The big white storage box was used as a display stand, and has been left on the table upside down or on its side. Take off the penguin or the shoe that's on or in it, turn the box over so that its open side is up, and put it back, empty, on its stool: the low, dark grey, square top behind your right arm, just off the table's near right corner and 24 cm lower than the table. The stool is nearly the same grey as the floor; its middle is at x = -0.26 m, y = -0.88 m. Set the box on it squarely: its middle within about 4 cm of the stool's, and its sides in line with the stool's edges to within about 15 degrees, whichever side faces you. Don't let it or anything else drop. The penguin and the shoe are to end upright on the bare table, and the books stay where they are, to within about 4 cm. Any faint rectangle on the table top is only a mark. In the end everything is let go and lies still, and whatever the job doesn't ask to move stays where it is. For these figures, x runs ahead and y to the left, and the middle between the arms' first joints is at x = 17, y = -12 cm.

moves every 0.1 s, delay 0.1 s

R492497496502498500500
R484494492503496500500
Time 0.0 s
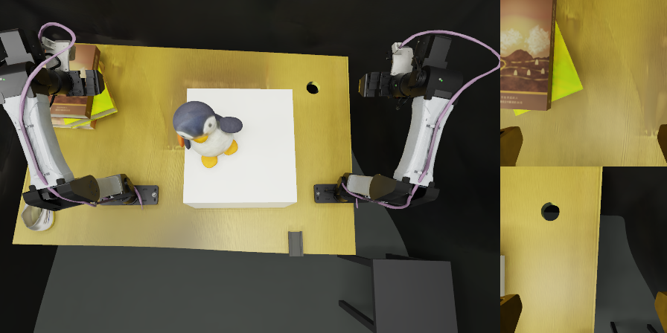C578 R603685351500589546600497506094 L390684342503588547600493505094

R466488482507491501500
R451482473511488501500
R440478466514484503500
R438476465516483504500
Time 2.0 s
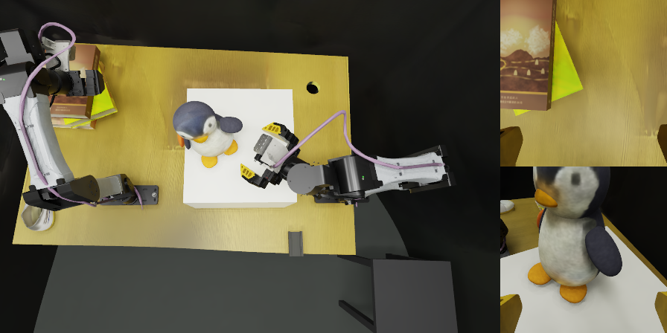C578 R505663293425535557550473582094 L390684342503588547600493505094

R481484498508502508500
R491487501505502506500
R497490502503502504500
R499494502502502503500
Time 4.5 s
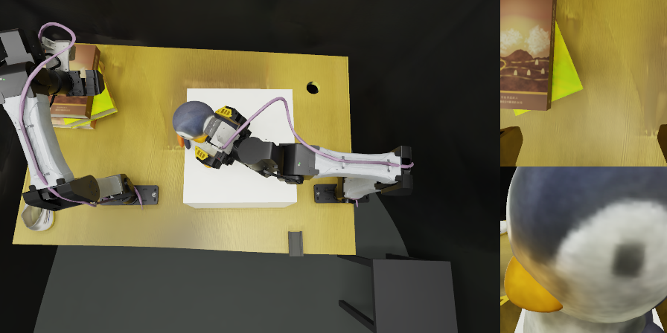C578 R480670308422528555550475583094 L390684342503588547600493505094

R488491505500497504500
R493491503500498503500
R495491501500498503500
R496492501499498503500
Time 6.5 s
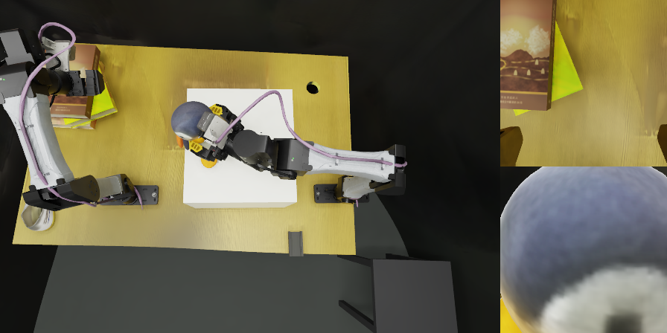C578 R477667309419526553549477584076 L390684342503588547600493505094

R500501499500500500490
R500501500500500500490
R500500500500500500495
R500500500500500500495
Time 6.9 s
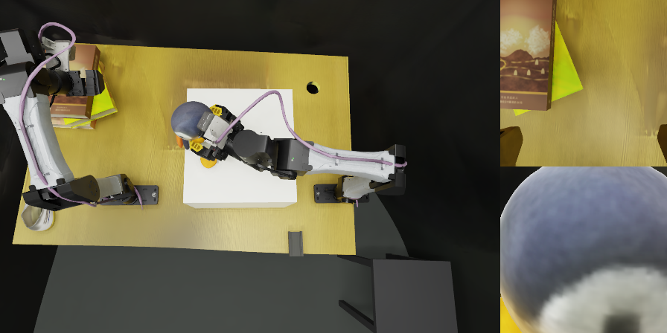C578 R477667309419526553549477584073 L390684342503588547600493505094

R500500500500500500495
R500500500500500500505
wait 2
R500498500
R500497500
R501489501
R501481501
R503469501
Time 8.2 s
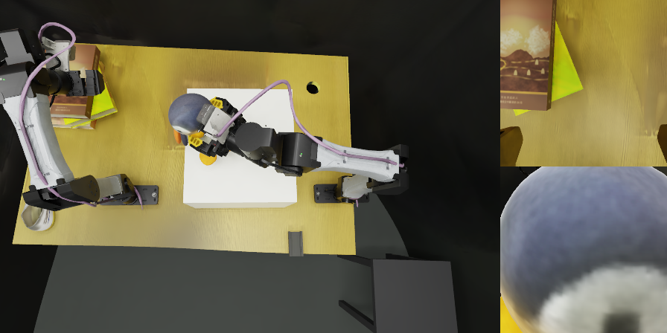C578 R478655310419525553549478585073 L390684342503588547600493505094

R501496502
hold
R500497501
R500493501
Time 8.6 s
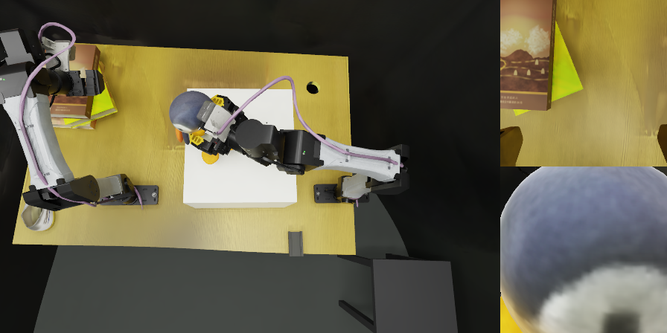C578 R478656310420528553548477585073 L390684342503588547600493505094

R500491502
R500492501
R500495501
R500498500
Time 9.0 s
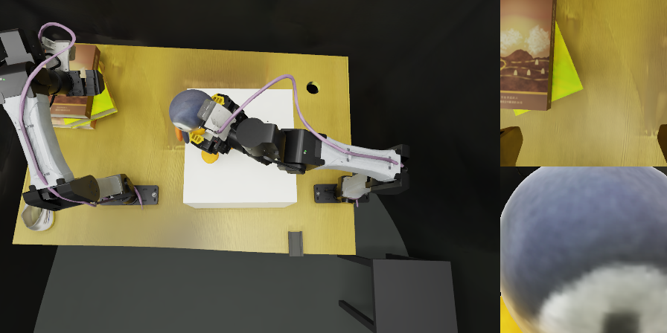C578 R479654310420527553548478585073 L390684342503588547600493505094

R500498500
hold
hold
hold
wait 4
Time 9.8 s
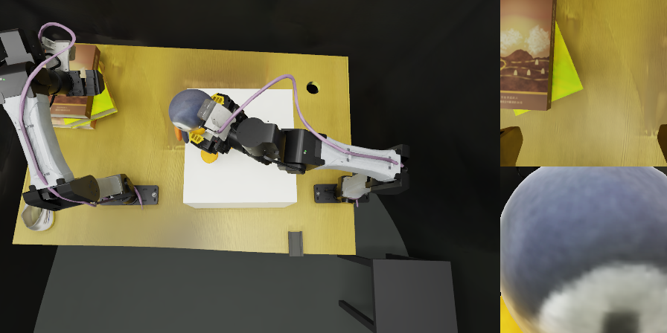C578 R478654310419526553548478585073 L390684342503588547600493505094

hold
hold
R507501507500501500500 L500500500500500500460
R514501514500502500500 L500500500500500500460
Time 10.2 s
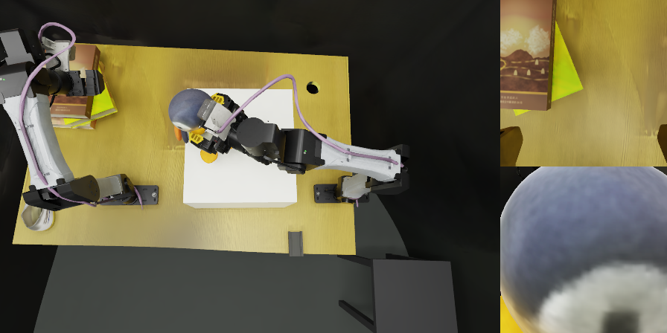C578 R478654310419526553548478585073 L390684342503588547600493505076

R531499531501505501500 L500500500500500500460
R546496542502508502500 L500500500500500500460
R558490551503509504500 L501500499500500500460
R560485552504509505500 L502500499500501500474
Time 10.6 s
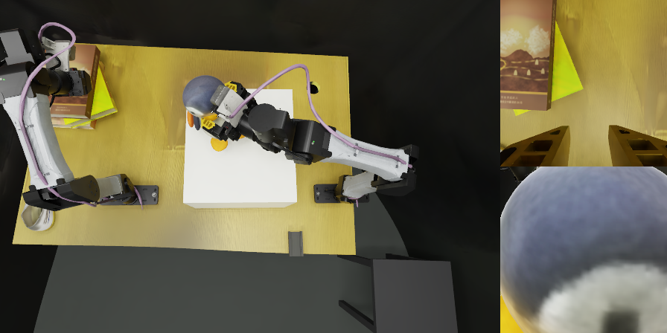C578 R488656322424526559555477581073 L390684342503588547600493505018

R559486552505509505500 L515499491500504502491
R556491550505508504500 L527499483500508503500
R554497548504508503500 L547498470501514505500
R553500548504508502500 L558496459502517506500
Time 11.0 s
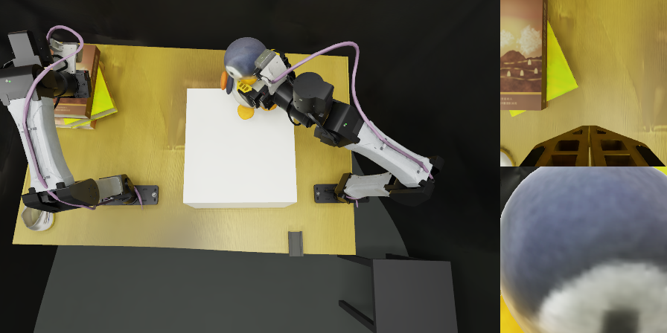C578 R510651341433519572568477569073 L396684340505588546600495499000

R553504546504507502500 L562497454502518506500
R553507545504507502500 L558499453502517506500
R553513544503507502500 L549502457501515506500
R551516542502506502500 L544504460501514506500
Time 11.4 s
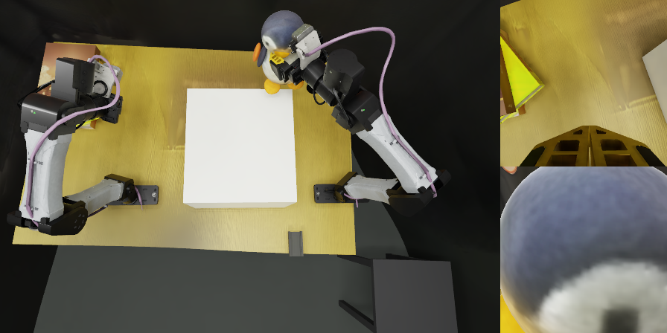C578 R533654361447516583580476555073 L421682324516586548594501466000

R548524541502505502500 L539504462502512505500
R547529540501504502500 L538504463504512505500
R543536537501503501500 L536504463505512504500
R540540536500502501500 L536503464507513503500
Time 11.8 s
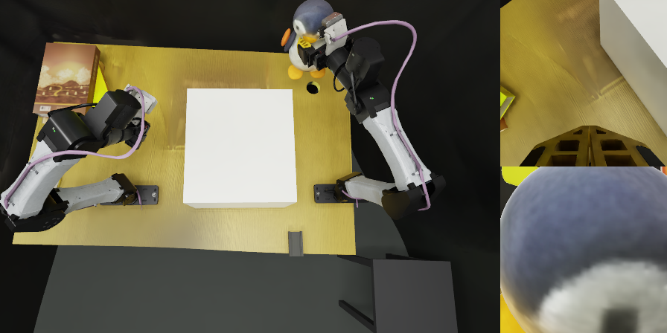C578 R551663374457516589586477546073 L436683311524586545584505445000

R536549535499501500500 L539504462508513503500
R535556534498501500500 L544505460510514504500
R534560531498500500500 L547505455512514503500
R534560529499500500500 L550505453513514503500
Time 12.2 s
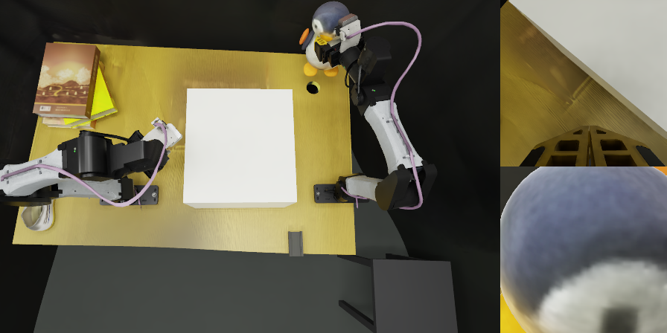C578 R567680386464520591589478540073 L450685295534584542566511426000

R534559527499500500500 L550502450515513500500
R534557526500500499500 L550497449516513498500
R533555525500500499500 L552496448517513496500
R532555525500500499500 L554498448517513496500
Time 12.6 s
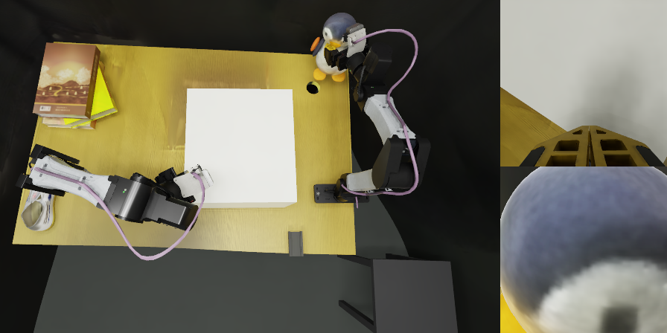C578 R583704397470526592591480536072 L469690272539581544544526414000

R523551519 L557506451518512497500
R515547513 L559510453519512498500
R504538505502497500500 L561521464520510500500
R497531501503496500500 L562529473521510501500
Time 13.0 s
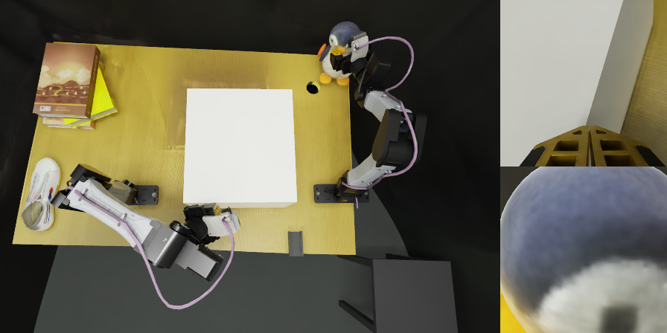C578 R591719402472528592592480534072 L484695256545575549532538413000

R494522499503497500500 L558536493520508504500
R495519499502497500500 L555538506519506504500
R495515498 L543528514515504503500
R495513497 L533518519512502501500
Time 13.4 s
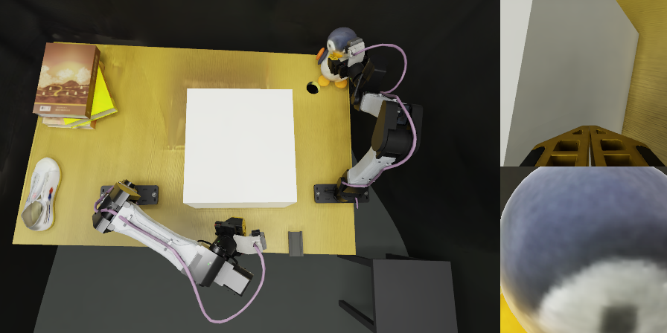C578 R591725403472525592591478534072 L502713251543569558521555419000

R495512496 L519505514508502500500
R495512496498498501500 L510499508507502500500
R495513496497498501500 L504499506506502501500
R495513495497498501500 L502499506506501501500
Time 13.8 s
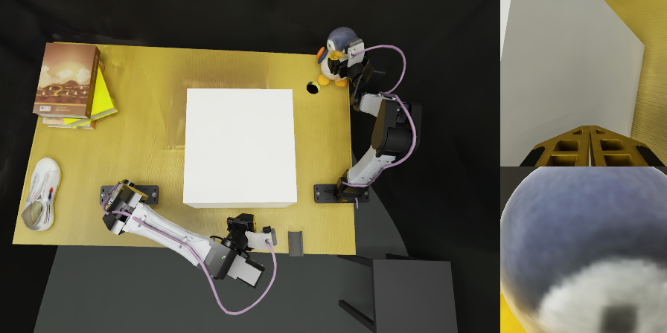C578 R591725403472523593591477534072 L507714253545567559520556420000

R495514495497498501500 L501500506506500501500
R495514495496498501500 L500500506506500501500
R496512496496498501500 L499501506505500501500
R498507498 L499502504503500502500
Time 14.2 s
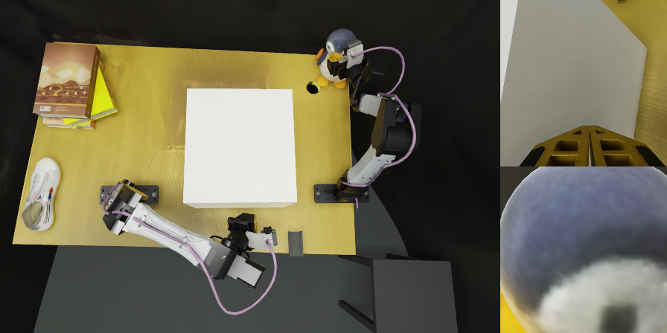C578 R591727403471524593591478535072 L507714254546565561520559422000

R498507498 L499502503
R499506498
R499506498
R500506498
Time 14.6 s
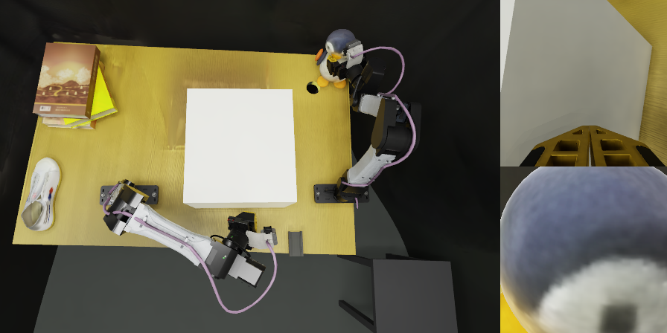C578 R591727403470524592591477535072 L507714254545565562519560423000

R499506498
R500506498
R500506499
R500506499
R499506499
R499506499
R500506499
R500506499
R500505499
R500505499
R500505499
R500505499
R500505499
R501505499
R500505499
R500504499
R500504499
R501504499
R500503499
R500503499
R500503499
R500503499
R500503499
R500503499
R500503499
R500502499
R500502499
R500502499
R499502499499500500522 L500500502
R500502499499500500522 L500501504
R500501500500500500514 L500501510
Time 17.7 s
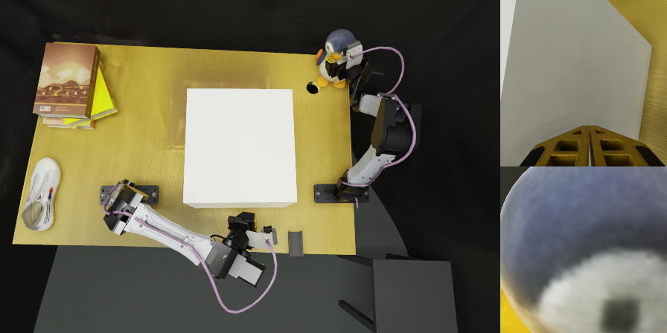C578 R590729402469527591591479537093 L507714255545565562519560423000

R501497501 L499502515501500500500
R502495498 L497501520502499500500
R504495495 L495496522503498499500
R506492486 L494488523504498498500
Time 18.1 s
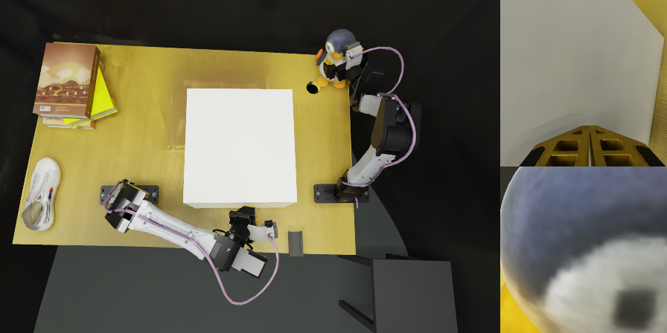C578 R590729402469527591591479537093 L507718259541565564518563424000

R509489477 L492485526505498498500
R513485466 L491486533505498498500
R515481462 L490486539505497498500
R516476457504499499500 L491486541505497498500
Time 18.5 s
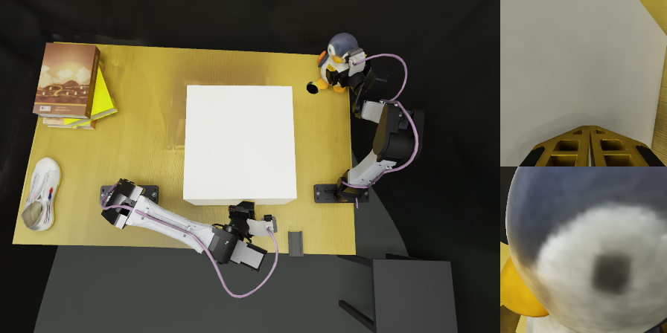C578 R593730394470530591591481536093 L506717264541565564518563424000

R516466457507498498500 L492487539504498497500
R513458465511497497500 L493488536504499497500
R510452475515497495500 L493489535503499497500
R505456490516496494500 L494489534503499497500
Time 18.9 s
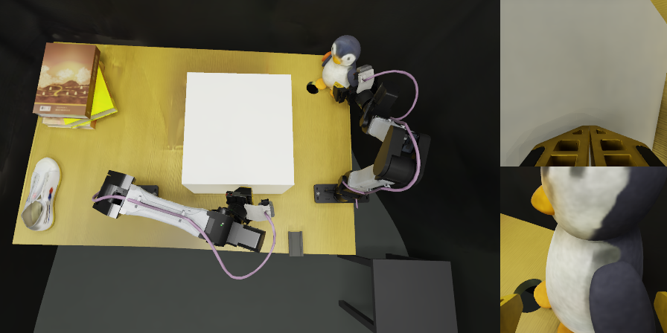C578 R599731378471536588593489535093 L504717274540565565519564425000

R502462498515496494500 L494490534503499497500
R501464505515497493500 L494491534502499497500
R501463507516497493500 L494491534502499497500
R502462508517498492500 L494491533502500497500
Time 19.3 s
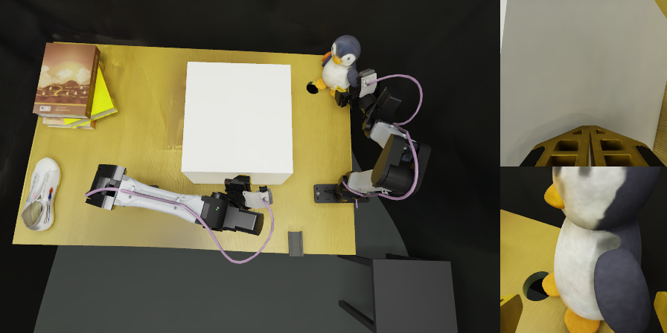C578 R599730375469537588593491537093 L503716283539565566520564425000

R502461509518498492500 L494491532502500497500
R503463509517499493500 L495492532501500496500
R503470508514499495500 L496492532501500496500
R503478507510500496500 L496492532501500496500
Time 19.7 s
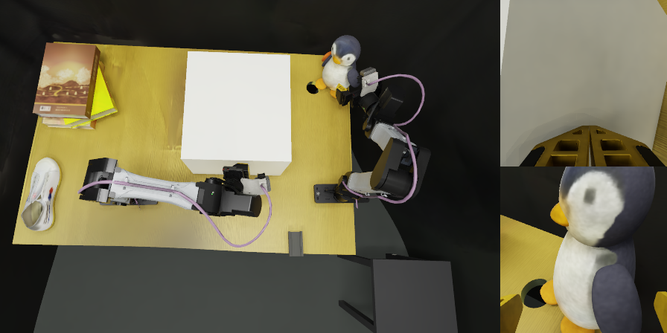C578 R599724375469531590591483537093 L502716293539565565520563425000

R503485506507500497500 L496492532501500496500
R502489505505500498500 L496492531501500496500
R501492504503500499500 L496492531502500496500
R501495503 L496492531502500496500
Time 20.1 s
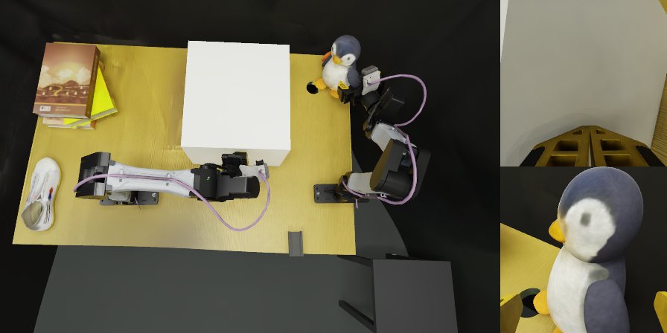C578 R599721376469526591591479537093 L501716302539566565520563425000

R501497502 L496491531502500495500
L496491530502500495500
L497490529501500495500
L499489519501501495500
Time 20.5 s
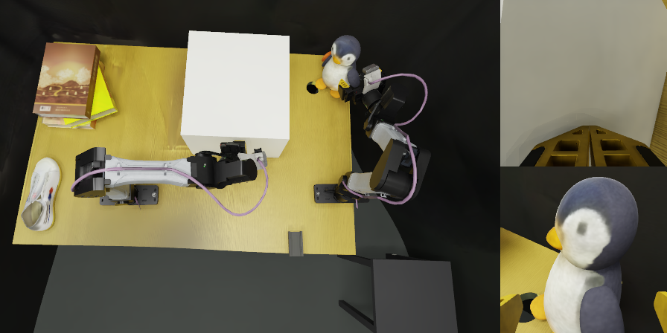C578 R600720376469525592591478536093 L500717309539566564519562424000

R500502499 L501488510501501494500
R500502499 L505487493500503494500
R500502499 L507485481499503494500
L508485478499503494500
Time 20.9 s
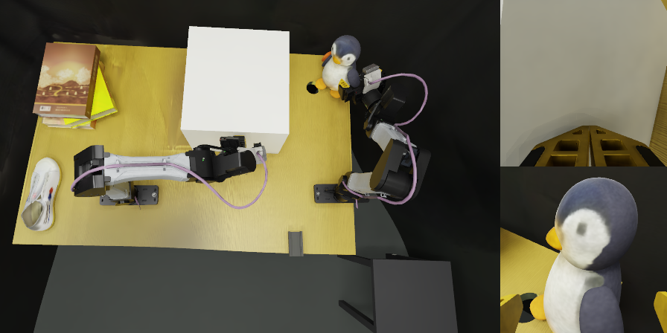C578 R600720376469525592591478536093 L499717312539567564518562424000

R500502499 L508484477499503493500
R500502499 L506485484499501493500
R500502499 L503487491499500494500
L503487495500499494500
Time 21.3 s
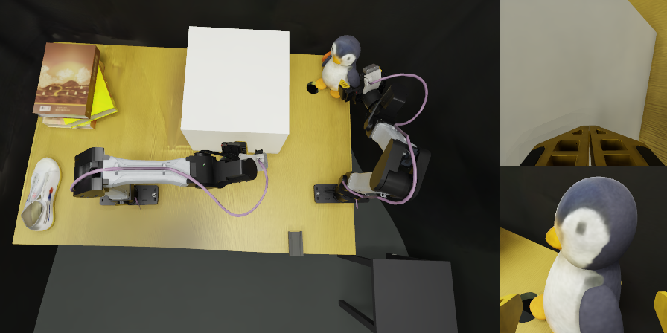C578 R600720376469525592591478536093 L501716307541567562516561423000

L503487496500499493500
L503488496500500493500
L503488496500500494500
L503488496500500494500
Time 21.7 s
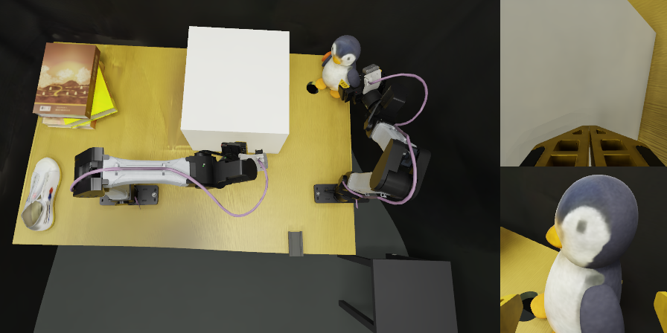C578 R600720376469526592591479536093 L500715307541567561516561422000

L503490497500500495500
L502493499500499496500
L502497501
hold
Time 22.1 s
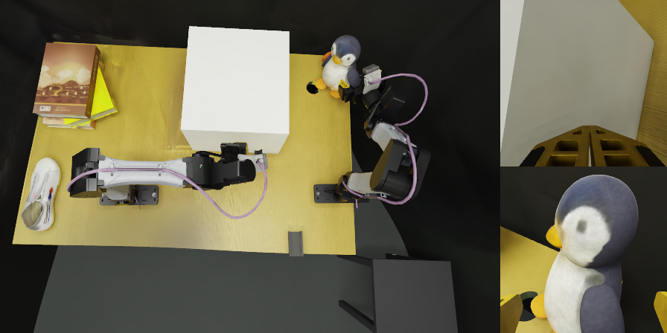C578 R600720376469526592591479536093 L501713306544566561519560422000

hold
hold
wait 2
R500500500500500500495 L494495496500503498500
R500500499500500500495 L489490492500506496500
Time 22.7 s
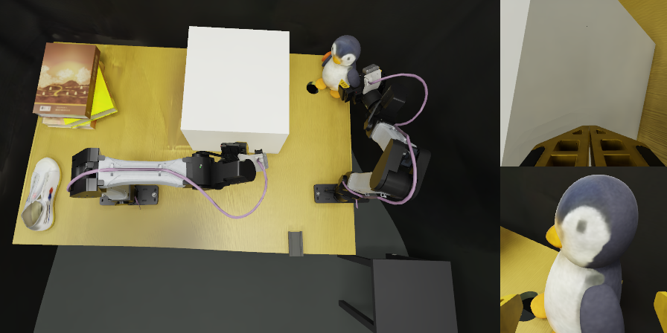C578 R600720376469526592591479536092 L501712306545565562520560422000

R501497492502499500490 L474478489501512491500
R503495485504498499490 L463471486501518487500
R503492469508495498490 L454466493503522483500
R501491458511492497490 L453463502504524480500
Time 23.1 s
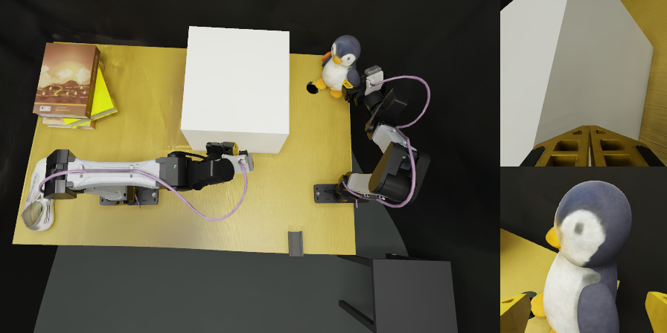C578 R601719373469524592591477536080 L490705304557558558521558421000

R493488451514487495490 L454468515507522480500
R484485450517483493490 L458473519510522481500
R472487454517477492490 L465482519512521483500
R464491457517473491490 L470488518512520485500
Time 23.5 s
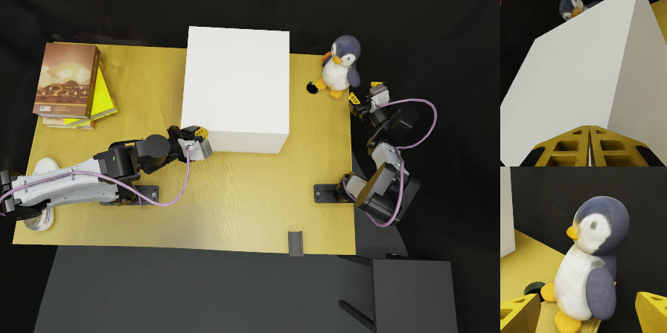C578 R602715358463513592586468539065 L469693313575537554528557423000

R456494465515470491490 L475493515512519487500
R452497469514469491490 L477494513512519488500
R448499475514468492490 L479499512512520489500
R445502478514468492490 L479503511512520490500
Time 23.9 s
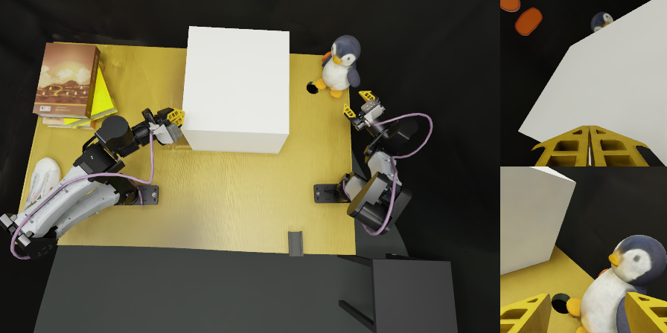C578 R591712349440503580570454554050 L454691325581519555535560428000

R444505480513469492490 L480509508513521492500
R445505482514471492490 L482513506513523493500
R445506481515472493490 L487522503513524496500
R446509481515473494490 L490527500513524498500
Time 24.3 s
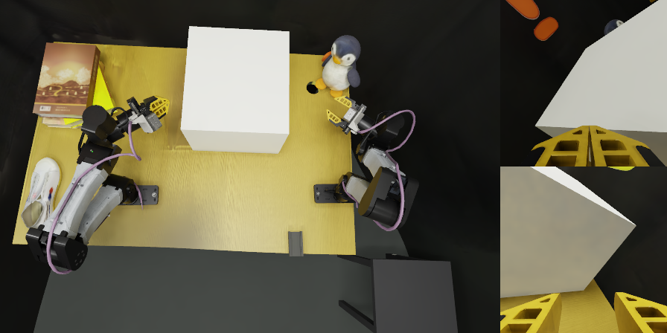C578 R573713344417500555545441568035 L443695335586507551536563431000

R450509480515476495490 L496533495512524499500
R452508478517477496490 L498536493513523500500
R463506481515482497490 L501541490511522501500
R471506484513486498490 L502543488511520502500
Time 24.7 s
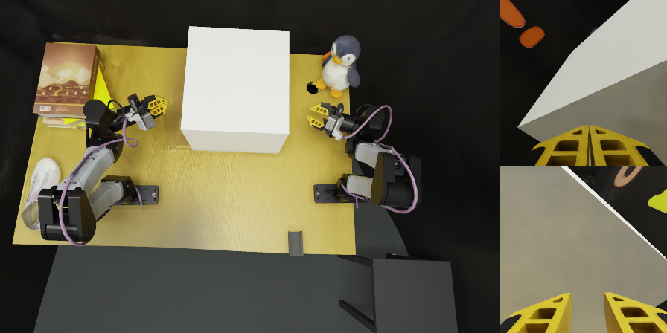C578 R557716338404499529522431569020 L439709340593504537526564428000

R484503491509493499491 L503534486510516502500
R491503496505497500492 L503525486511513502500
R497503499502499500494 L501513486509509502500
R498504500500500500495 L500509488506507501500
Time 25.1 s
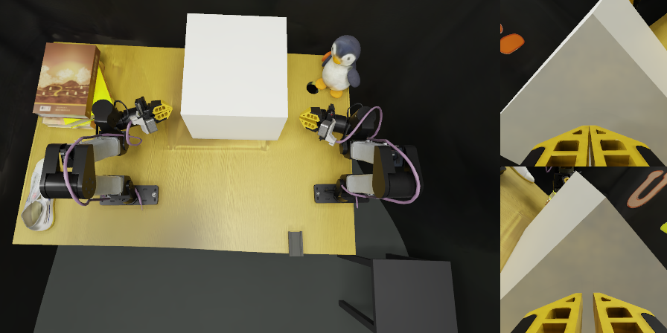C578 R552716335402497520515424563005 L440719341597503525517567428000

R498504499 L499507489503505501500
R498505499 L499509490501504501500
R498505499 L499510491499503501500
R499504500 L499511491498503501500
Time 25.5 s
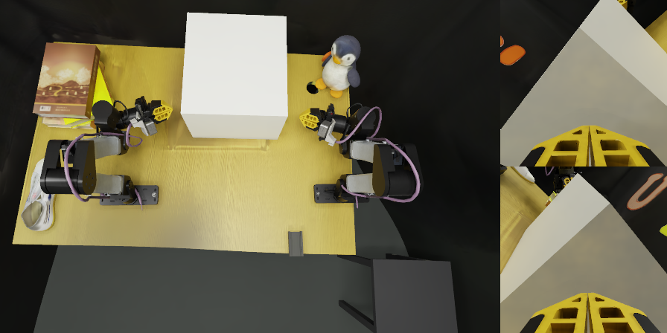C578 R551716335402497519514423563000 L440719340597502522514572432000

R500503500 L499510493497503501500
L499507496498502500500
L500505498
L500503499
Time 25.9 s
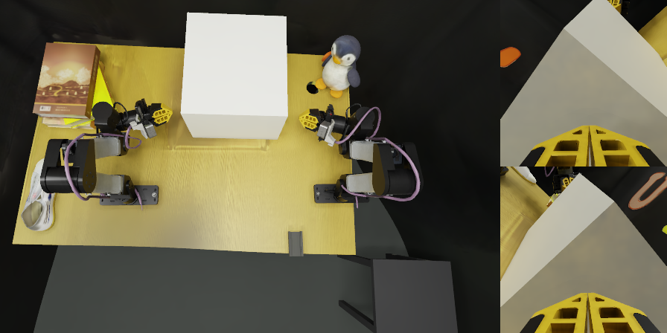C578 R551717335402497519514424564000 L440721338598503520512572431000

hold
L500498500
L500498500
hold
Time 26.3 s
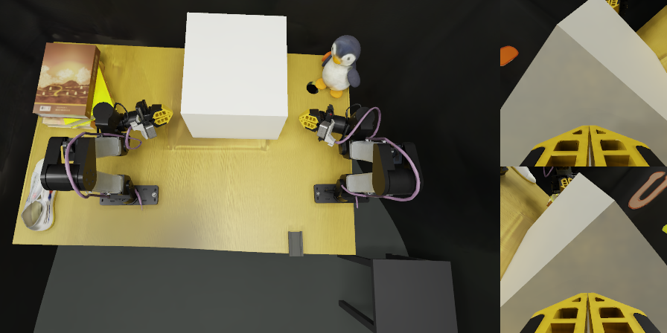C578 R551717335402497519514424564000 L440722338598503520512571431000

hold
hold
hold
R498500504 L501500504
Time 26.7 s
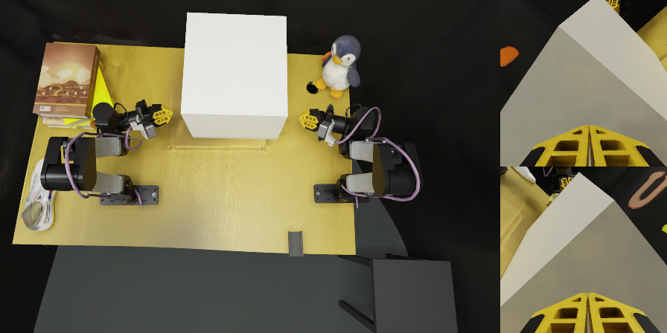C578 R551717335402497519514424564000 L440721338598503520512571431000

R496501508 L503500508
R491500518500502500500 L506500517500498500500
R488497527502503500500 L509500526
R485494534504504500500 L511500532500497500500
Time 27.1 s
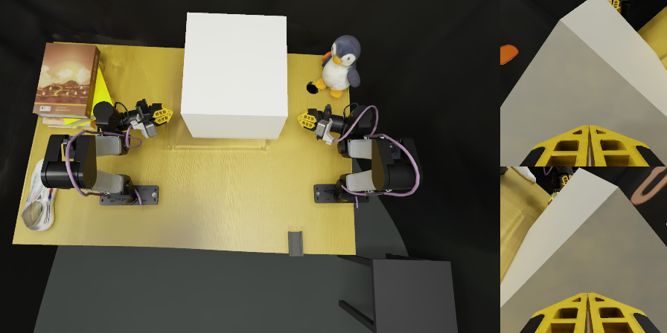C578 R550719337402498519514427566000 L440722340598503520512570430000

R485494537504505500500 L512500534501496500500
R485495531504504500500 L513500529501496500500
R485495526504504500500 L514500524501497500500
R485495516504502500500 L515499516
